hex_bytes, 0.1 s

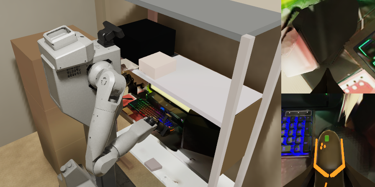R 179 1237 1354, 56 71 42, 60 0 -80, 40. L -40 1283 1867, 33 91 26, -5 29 -96, 0. Camera 1307, 0 56 83, 100 0 0

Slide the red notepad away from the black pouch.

800800800800800800A107EE8088128057F87FFFFF
